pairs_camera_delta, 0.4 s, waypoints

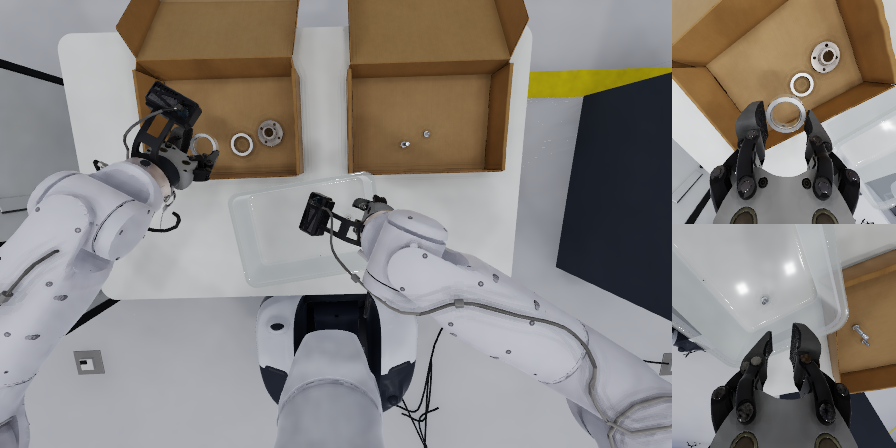R 53 -17 603, -14 -25 96, 33 -92 -20, 22. L -247 -141 571, 19 -55 82, 87 48 12, 48. Camera 710, 1 19 -98

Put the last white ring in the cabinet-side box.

R: position x=-20 y=+16 z=+18 rotation rx=-0.8 ry=+2.1 rz=-5.8 grip=-1 | L: position x=-22 y=-25 z=+21 rotation rx=+0.3 ry=+3.0 rz=-9.0 grip=-45
